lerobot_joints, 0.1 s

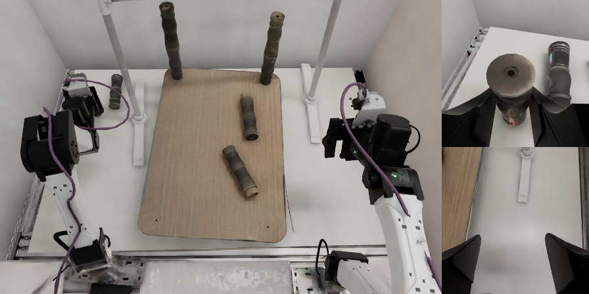R joints -5 55 53 -29 -9 -5, 306 -294 256, 85 12 -51, 14 -99 -1, 80. L joints 18 124 56 59 0 0, 526 464 85, 94 29 -16, 29 -96 0, 37. Camera -141 -3 961, 50 1 -87, 5 -100 1
{"right_j1.pos": -5.0, "right_j2.pos": 54.8, "right_j3.pos": 53.1, "right_j4.pos": -29.1, "right_j5.pos": -8.7, "right_j6.pos": -5.4, "right_grip.pos": 90, "left_j1.pos": 18.2, "left_j2.pos": 124.0, "left_j3.pos": 55.8, "left_j4.pos": 59.4, "left_j5.pos": -0.3, "left_j6.pos": -0.5, "left_grip.pos": 41}

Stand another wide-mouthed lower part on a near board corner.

{"right_j1.pos": -5.0, "right_j2.pos": 54.8, "right_j3.pos": 53.1, "right_j4.pos": -29.1, "right_j5.pos": -8.7, "right_j6.pos": -5.4, "right_grip.pos": 90, "left_j1.pos": 18.1, "left_j2.pos": 113.6, "left_j3.pos": 54.6, "left_j4.pos": 59.9, "left_j5.pos": -0.4, "left_j6.pos": -1.0, "left_grip.pos": 0}
